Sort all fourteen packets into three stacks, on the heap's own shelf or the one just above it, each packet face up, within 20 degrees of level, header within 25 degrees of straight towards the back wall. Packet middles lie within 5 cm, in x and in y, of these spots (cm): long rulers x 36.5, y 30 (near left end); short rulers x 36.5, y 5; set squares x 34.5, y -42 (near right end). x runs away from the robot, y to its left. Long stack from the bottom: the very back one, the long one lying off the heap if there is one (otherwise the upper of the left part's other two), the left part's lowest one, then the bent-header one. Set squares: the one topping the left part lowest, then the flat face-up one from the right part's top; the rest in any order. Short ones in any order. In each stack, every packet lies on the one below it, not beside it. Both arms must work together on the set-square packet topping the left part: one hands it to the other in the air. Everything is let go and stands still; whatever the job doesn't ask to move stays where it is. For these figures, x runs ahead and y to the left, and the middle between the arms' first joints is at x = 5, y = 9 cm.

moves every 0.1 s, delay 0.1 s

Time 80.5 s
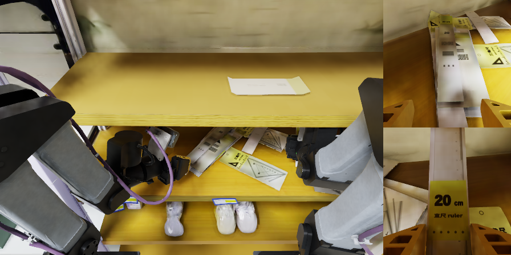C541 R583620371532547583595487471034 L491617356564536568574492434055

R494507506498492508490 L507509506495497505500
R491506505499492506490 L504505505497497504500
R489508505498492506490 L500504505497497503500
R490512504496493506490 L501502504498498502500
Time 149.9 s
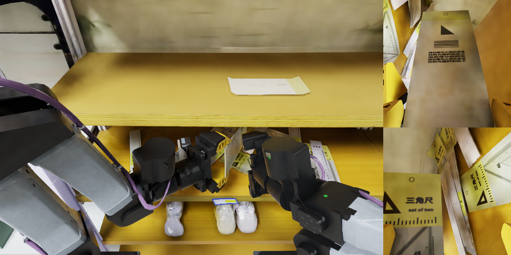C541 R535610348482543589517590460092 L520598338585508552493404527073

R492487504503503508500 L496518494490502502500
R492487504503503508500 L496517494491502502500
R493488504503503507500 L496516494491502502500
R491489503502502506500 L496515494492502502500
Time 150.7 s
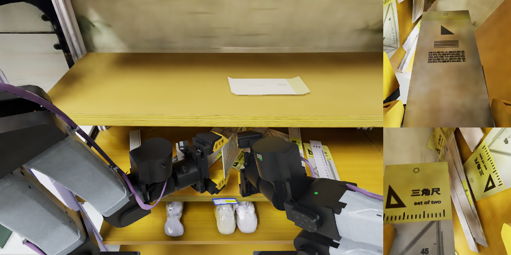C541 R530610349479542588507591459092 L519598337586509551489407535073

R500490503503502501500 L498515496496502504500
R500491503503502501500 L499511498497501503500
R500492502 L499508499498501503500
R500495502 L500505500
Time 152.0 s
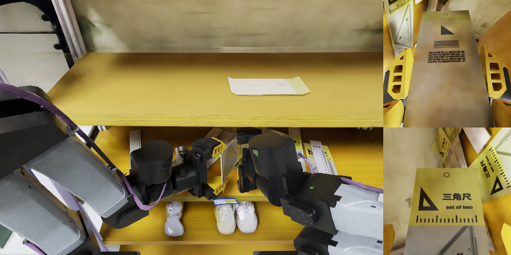C541 R530609350483541589507591459092 L518603336586515548494408539073

hold
R499500501
R496501502 L501498500
R494502503 L501498500
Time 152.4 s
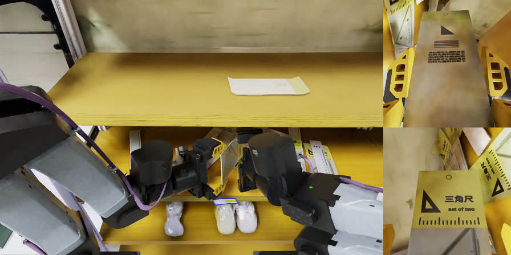C541 R530608351484541590506591460092 L518603336586515548494408539073

R493501503 L501498500
R493499504 L501498500
R493499504 L501498500
R495498503 L501498500
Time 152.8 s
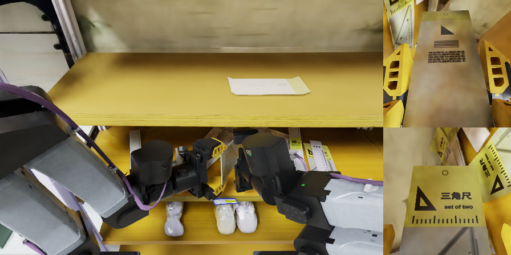C541 R528610351484542589507591459092 L518603336586515548494408539073

R497498502 L501498500
R499498501 L500498500
R500498501 L500498500
R500499500 L500498500
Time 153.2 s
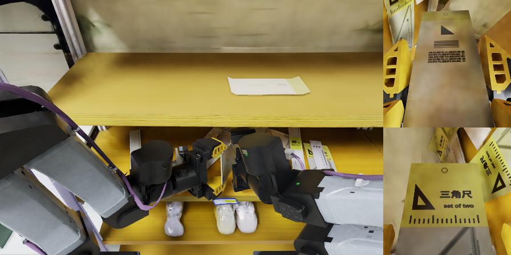C541 R527610352484542589507591458092 L518603336586515548494408539073

L500498500
L500498500
L501498500
hold
L500498501
L500498501
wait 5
R500500500500500500473
R500500500500500500473
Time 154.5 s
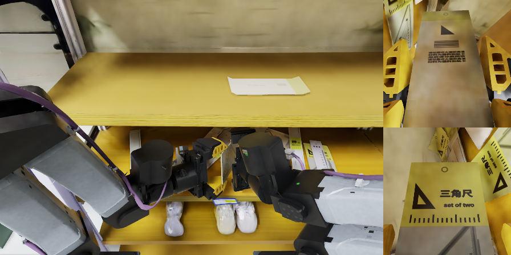C541 R527610352484542589507591459086 L519603336586515548494408539073

R500501500500500500486
R500501499499500500493
R500502499499500500493
R500501499499500500493
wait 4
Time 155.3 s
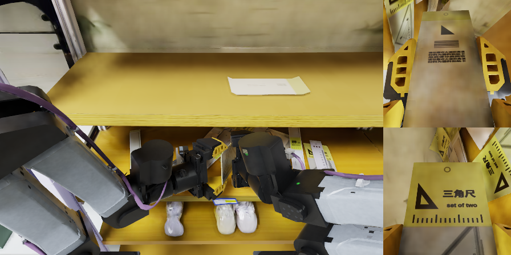C541 R527610352484541590506591459074 L519603336586515548494408539073

R500502499
R500502499
R500502499
R500502499
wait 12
L500499501501500499520
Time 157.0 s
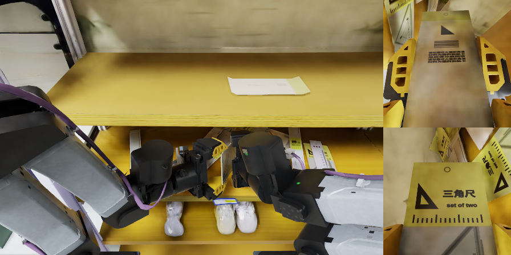C541 R527610352484542590506591459074 L519603336586515548494408539073

L500499501501500499520
L500500500500500500513
R499497502 L500505500
R499497502 L500505500
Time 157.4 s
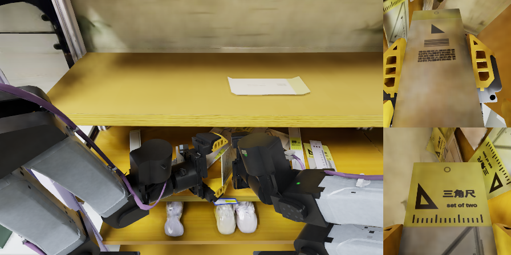C541 R527611352485543589506590457074 L519601336587513548492408538092

R499497502 L500505500
R499497502 L500505500
R499497502 L500505500
R503496500 L491507504
R508495497 L482509508
R521494499504498492490 L481508508505500506460
R535499501504499483490 L486507500511503510460
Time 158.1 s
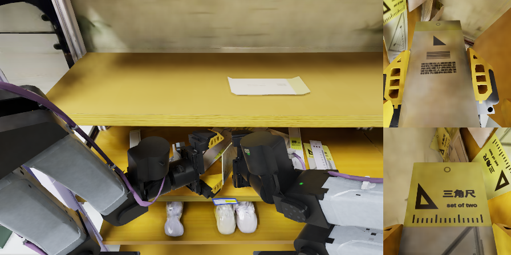C541 R528608352483540590505592460074 L516601340584513552491408537083

R543509499502498474490 L492507492515506515476
R542517496499496470490 L492508492517505518500
R538519493498494468490 L490511493517504520500
R535520493496493468490 L490515495517503522500
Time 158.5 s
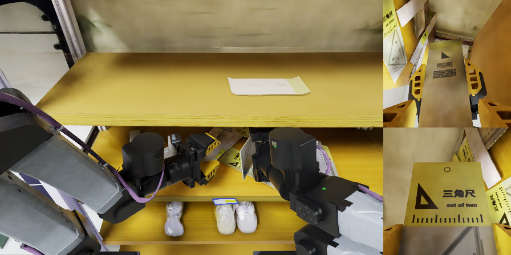C541 R542604354492534594520593468074 L514599341584512553501402521051

R533521493495493468490 L489518496517502523500
R533521493494493468490 L488518498517501523500
R532521494493493469490 L487518499517500523500
R531519494492493470490 L486517500517500524500
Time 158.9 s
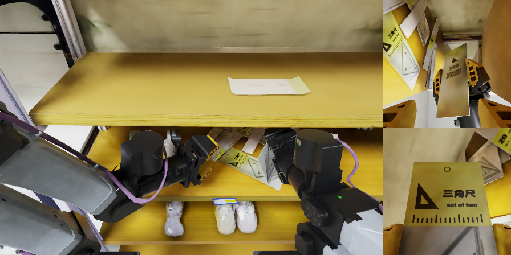C541 R556605353504534594545583468074 L512600341583517554519402502051

R530516495492492471490 L486517501516500524500
R529513496492492471490 L485518502516500524500
R529511497493492472490 L485518503516500524500
R529510499493491472490 L485517504517500524500
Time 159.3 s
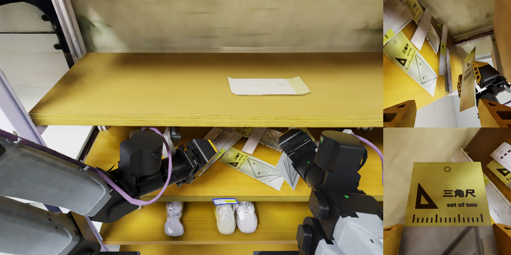C541 R569607352515538591566565462074 L510602341579523557537409484051

R531506501494490472490 L484516505517500524500
R532501504496490471490 L484515505517501524500
R533497506497488471490 L485514505516500524500
R536492508498487471490 L487513504515500523500
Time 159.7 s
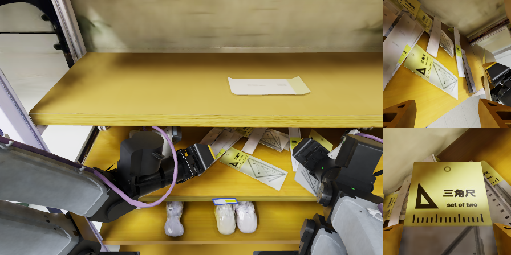C541 R582613350522546586579543457074 L507605343574528561555422469051

R527487509501488477490 L490511503511500518500
R528480510504487479490 L492509502510500516500
R533478509504487480490 L493508501510501515500
R541480507503489481490 L494507501511501516500
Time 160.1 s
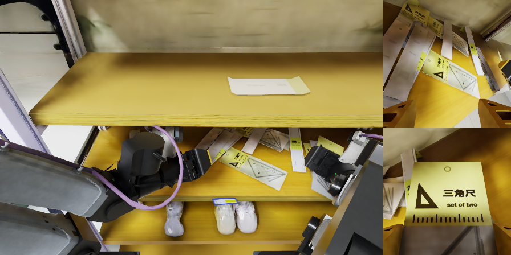C541 R592617349524549584588526460074 L504607344569532565567437460051

R542485506502488483490 L494507500511501516500
R539490505502487486490 L495508499511501517500
R536488505503488487490 L496508499510501516500
R535493509502488489490 L495510500510500517500
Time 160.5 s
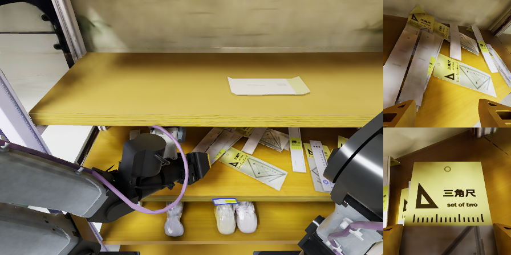C541 R607616349524549584592516464074 L502608345565534568574452453051

R534498513500488491490 L494512501510500519500
R528501513500490493490 L495513501508500517500
R523506518498491494490 L492517503508501520500
R519511522497492495490 L489520505508502523500
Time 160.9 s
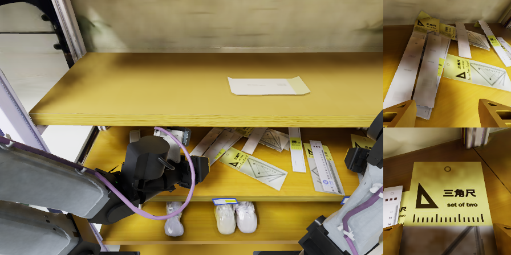C541 R619617352521549585595508472074 L501610346560536572580469449051

R516513525496493497490 L485525508505503524500
R511512525496494497490 L482529511502503524500
R507509520496497497490 L479531511498503521500
R505509516496499498490 L481531507495505518500
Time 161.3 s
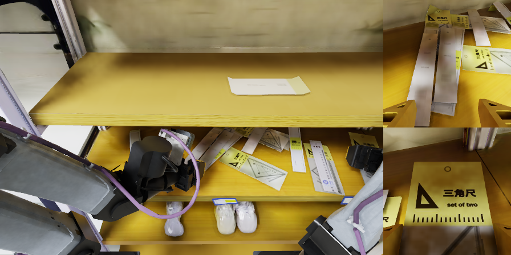C541 R623620359516551584598505478074 L497615350552543574584490447051

R504509511496500499490 L486527502494506513500
R504508509497500499490 L490524498493507510500
R504507505 L496518495493506506500
R503506503 L499513493494506503500
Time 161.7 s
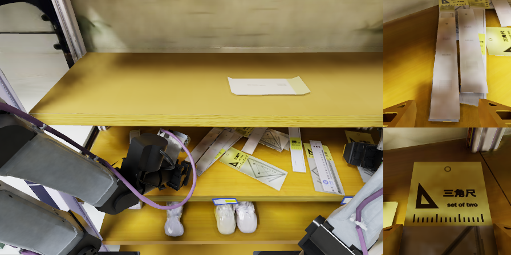C541 R624622362516553583598502480074 L492621353546550573585500447051

R503510502496501501490 L502510492495505502500
R503514502495501501490 L501510493495504501500
R502515502495501501490 L500510493495503501500
R499517500494500502490 L500510493495503501500
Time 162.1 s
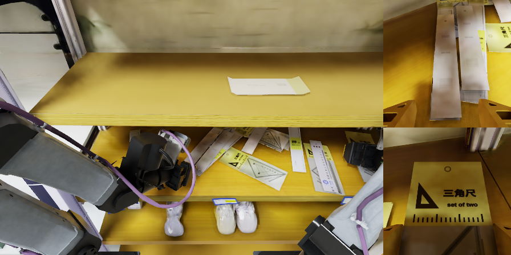C541 R625623363517554582598501480074 L492621353547551571583500445051

R499517500494500503490 L500508494496502501500
R499517500494500503490 L499507495496501501500
R499516500495501503490 L499505497
R498516499496501503490 L499503498
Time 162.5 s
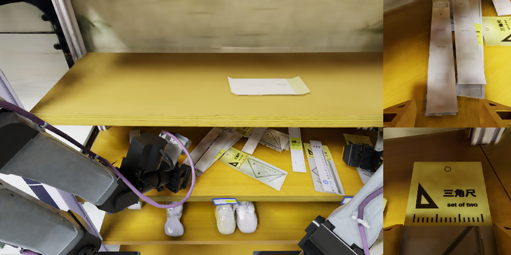C541 R625626363517557581598500480074 L492623351548554569582499443051

R497515499496501503490
R498516499497500503490
R498515499498500502490
R498513500
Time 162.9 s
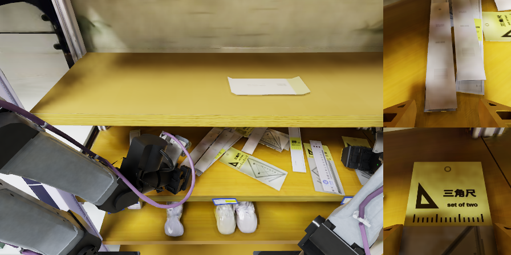C541 R625628363516559579598501480074 L492624351548556568582499442051

R499509500
R499506500
R499507500
R498507500
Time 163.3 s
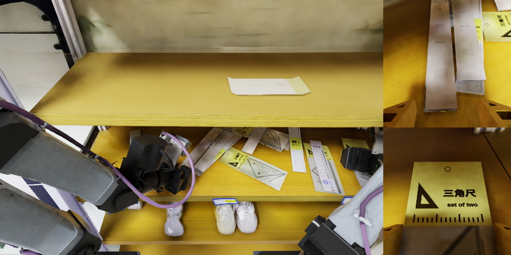C541 R625629363516559579598501480074 L492624351548556568582499442051

R498507500
R498507500
R498505500
R498503499
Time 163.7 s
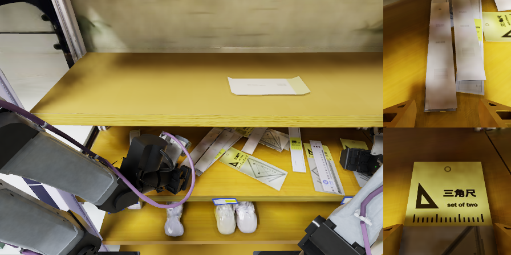C541 R625630363516559579598501480074 L492624351548556568582499443051

R499502499
R499501499
R499501499
R498502499
R498502499
R498501499
hold
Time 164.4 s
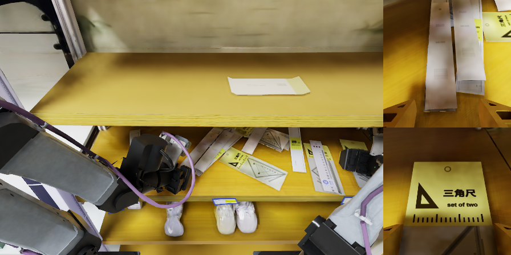C541 R625631363516560579598501480074 L492624351548556568582499443051

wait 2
R500502499 L503499508
R499503499 L507500515501499501500
R500503499 L509503521502498502500
R500503500 L510507522503498502500
R500503500499500501514 L506508516504498501500
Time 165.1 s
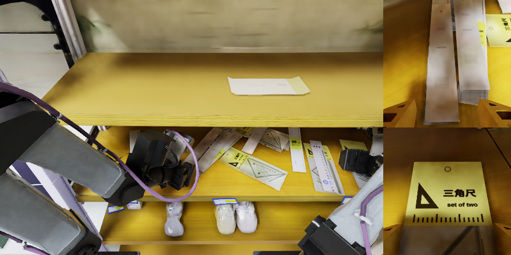C541 R625631363516559579598501480074 L494625354547557567582499443051

R499502499499500501512 L503506512505498500500
R500495499502500501509 L501502509505499499500
R500488499505500500500 L500500508505499499500
R499480499508500500500 L499501506504499500500
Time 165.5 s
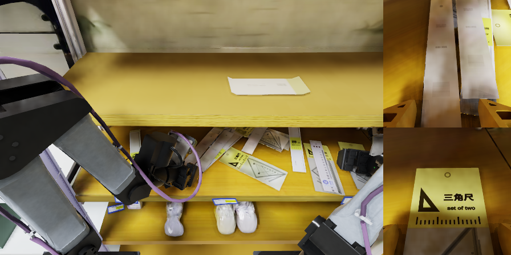C541 R625631363516559579598501480085 L495628356546557568583499444051

R498473500511500499500 L499503504504499501500
R499466500514500498500 L498504503503499501500
R502459501516500497500 L497503503503499501500
R502461499515498496508 L497502502
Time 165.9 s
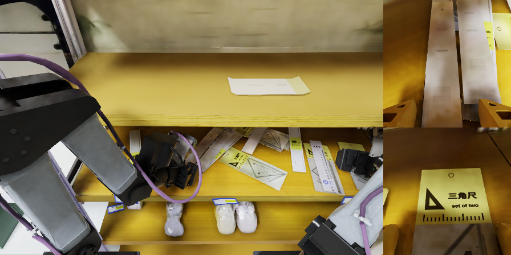C541 R623629362516556582598503479085 L496628357547556569583499444051

R499466497513495496508 L497502501
R493472493512493497505 L496504500
R488475490511491497500 L496504500
R480475489511488496500 L496504500
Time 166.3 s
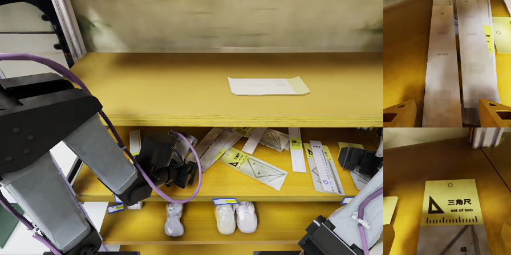C541 R623624360515548586598505480092 L496628358547554570583499444051

R476473490511485495500 L496504499
R468475494511481495500 L497503498
R461479496509479496500 L497503499
R452486499506477498500
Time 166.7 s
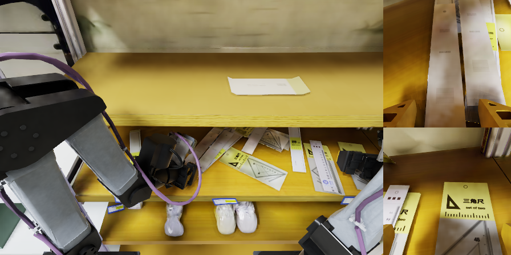C541 R617620357506541591600505491092 L495628358546554570583501445051

R447489500504476500500
R456491500504480500500
R453493499503480501500
R450494497503479501500
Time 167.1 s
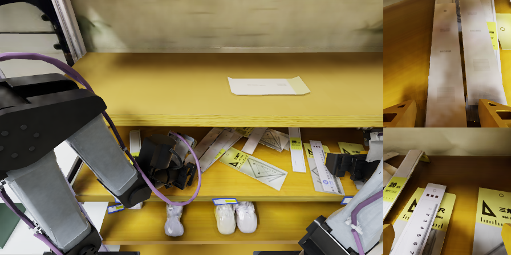C541 R605619357490539592600503509092 L495628358546554570583501445051

R449493497503479501500
R447491496504479500500
R445490493504479501500
R445489492504479501500
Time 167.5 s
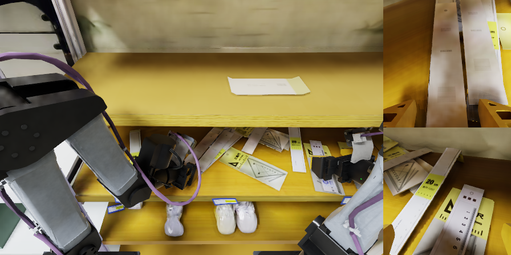C541 R592619357474539588596502527092 L495629358546554571583501445051

R445488492503479501500
R444488491503479501500
R446488490502480501500
R446490490500480501500
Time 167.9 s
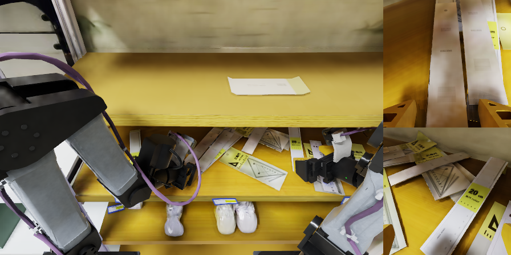C541 R577618356459539582589499546092 L495629358546554571583501445051

R446492490498479501500
R453494490497482501500
R461501489495484501500
R469506491495486499500
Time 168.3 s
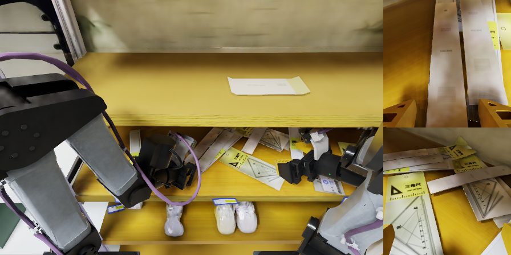C541 R562616355443541571577497563092 L495629358546554571583501445051

R474508493495488499500
R480510495495490499500
R486511496495492500500
R490510496496494500500
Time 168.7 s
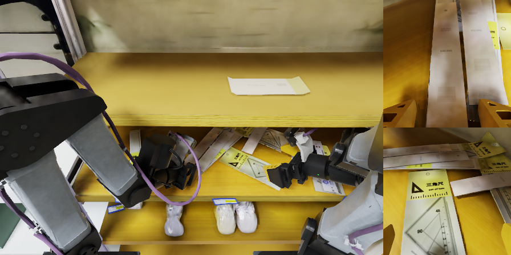C541 R554620354436545562569499573092 L495629358546554571583501445051

R493506498497495499500
R494503499498495499500
R495503500499495499500
R496503501499496500500
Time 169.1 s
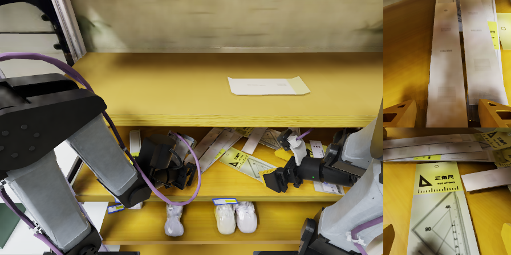C541 R552624353433549556565501576092 L495629358546554571583501445051

R497503501500496500500
R498500502500497500500
R499497503
R500494504502498499500
